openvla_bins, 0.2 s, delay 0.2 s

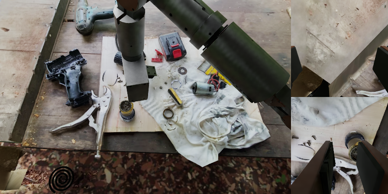R -31 -31 509, -2 40 92, 18 90 -39, 22. L -479 -25 478, -2 13 99, 75 -66 11, 72. Camera 599, 2 -40 -91

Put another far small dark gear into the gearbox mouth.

132 128 138 128 122 113 79 128 128 128 128 128 128 255
